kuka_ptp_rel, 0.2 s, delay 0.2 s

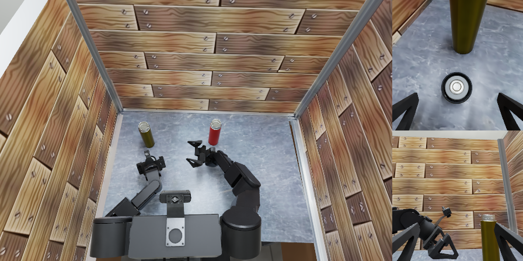R joints -39 16 55 -43 -5 54 -82, 452 -40 204, 7 80 59, 100 -9 0, 99. L joints 13 -18 -45 97 16 63 -47, 443 180 104, 74 23 -63, 30 -95 1, 100. Camera -93 -45 1311, 52 -3 -86, -3 -100 1

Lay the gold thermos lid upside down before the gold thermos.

R: PTP_REL {A1 0.04, A2 0.00, A3 -0.05, A4 0.00, A5 0.09, A6 0.00, A7 0.00}
R: GRIP(99.7)
L: PTP_REL {A1 0.07, A2 -0.01, A3 -0.05, A4 0.05, A5 0.01, A6 0.03, A7 -0.01}
L: GRIP(100.0)
